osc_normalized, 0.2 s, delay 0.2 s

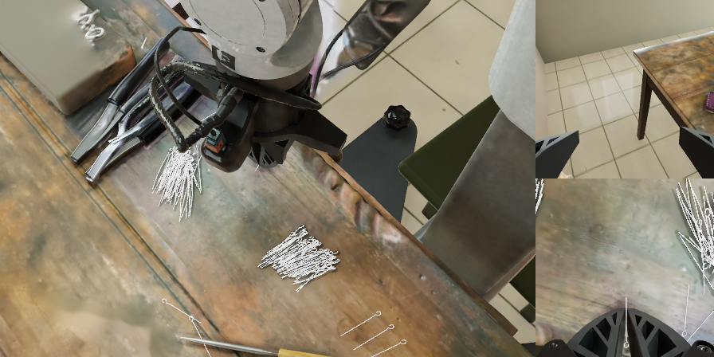R 158 -189 13, 1 -2 -100, 34 -94 2, 0. L 254 423 289, 76 -30 -58, -37 -93 -1, 90. Camera 356 36 538, -30 -34 -89, -75 66 0

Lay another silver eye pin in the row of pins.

[0.003, 0.000, 0.047, 0.000, 0.000, 0.000, 1.00, 0.000, 0.000, 0.000, 0.000, 0.000, 0.000, -1.00]
